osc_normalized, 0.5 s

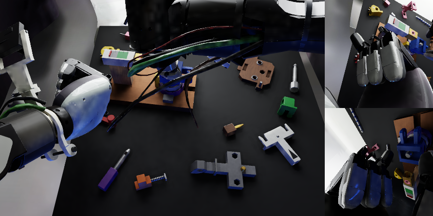R 494 13 94, 5 26 -96, -98 19 0, 45, tips 40 107 69, 43 37 75, 23 74 4, 38 72 -9, 49 71 -26. L 445 237 103, 49 62 -61, 47 -78 -41, 48, tips 33 -109 76, 34 -35 78, 17 -76 7, 31 -76 -4, 42 -80 -24. Camera 138 46 463, 56 0 -83, -4 -100 -3

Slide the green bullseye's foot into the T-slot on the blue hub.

[0.002, -0.024, 0.072, -0.009, 0.017, 0.041, 0.29, 0.001, -0.014, -0.002, 0.001, 0.012, -0.003, 0.000, 0.000, 0.000, 0.000, 0.000, 0.000, 0.000, 0.000, 0.000, 0.000, 0.000, 0.000, 0.000, 0.000, 0.000, -0.16, 0.000, 0.000, 0.000, 0.000, 0.000, 0.000, 0.000, 0.000, 0.000, 0.000, 0.000, 0.000, 0.000, 0.000, 0.000]
